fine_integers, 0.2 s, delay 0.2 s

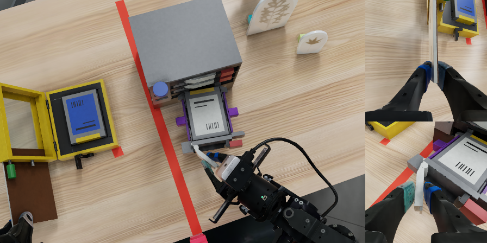R 210 -78 74, 76 46 -46, 53 -85 4, 9. L 223 262 96, 67 -37 -65, -10 -90 42, 4. Camera 137 -2 817, 21 -8 -98, -35 -94 0
20954,-7776,7363,-23776,-7175,-14693,904,22252,26199,9629,25111,863,9945,384

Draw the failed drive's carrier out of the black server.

18639,-5969,6163,-21314,-10804,-12560,0,22231,26305,9656,25125,904,9957,0
